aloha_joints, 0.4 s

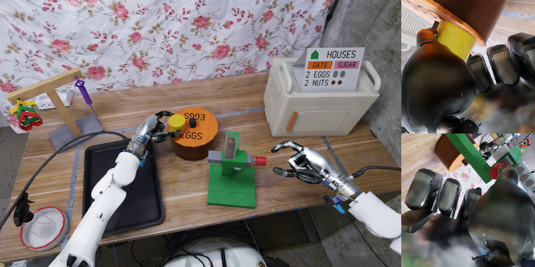R joints -117 -61 22 -127 19 19 -13, 391 -179 246, 25 95 -18, -97 25 0, 48, tips -2 -143 241, -2 -205 242, 9 -149 145, 31 -153 139, 49 -153 126. L joints 33 35 38 -71 1 -17 2, 664 93 131, 19 -89 -41, 98 21 0, 58, tips -38 139 229, -40 213 227, -17 158 128, 3 162 122, 21 171 111. Camera 48 100 885, 60 -10 -80, -16 -99 0
[0.577, 0.617, 0.655, -1.241, 0.009, -0.290, 0.041, 0.62, -0.038, 0.139, 0.229, -0.040, 0.213, 0.227, -0.017, 0.158, 0.128, 0.003, 0.162, 0.122, 0.021, 0.171, 0.111, -2.040, -1.060, 0.384, -2.214, 0.337, 0.332, -0.224, 0.50, -0.002, -0.143, 0.241, -0.002, -0.205, 0.242, 0.009, -0.149, 0.145, 0.031, -0.153, 0.139, 0.049, -0.153, 0.126]

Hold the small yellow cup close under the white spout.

[0.592, 0.659, 0.626, -1.365, -0.017, -0.201, 0.015, 0.16, -0.038, 0.139, 0.229, -0.040, 0.212, 0.227, -0.017, 0.158, 0.128, 0.003, 0.162, 0.122, 0.021, 0.171, 0.111, -2.040, -1.060, 0.384, -2.214, 0.337, 0.332, -0.224, 0.50, -0.002, -0.143, 0.241, -0.002, -0.205, 0.242, 0.009, -0.149, 0.145, 0.031, -0.153, 0.139, 0.049, -0.153, 0.126]
